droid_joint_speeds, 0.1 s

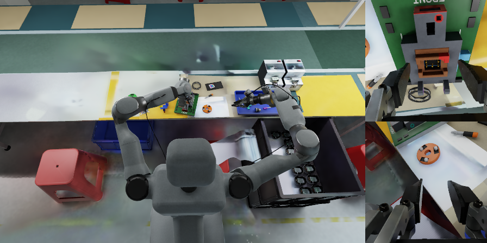R joints -128 -25 79 67 77 -20 -67, 560 -331 147, 25 70 -67, 79 -55 -28, 33. L joints 134 76 -94 -77 19 -34 51, 630 -13 98, 39 -10 -92, 22 97 -1, 57. Camera -160 26 1257, 47 -1 -88, -2 -100 0

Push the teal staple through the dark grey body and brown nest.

[0.20, 0.05, -0.11, 0.17, -0.15, -0.54, 0.47, 0.67, 0.00, 0.00, 0.00, 0.00, 0.00, 0.00, 0.00, 0.44]
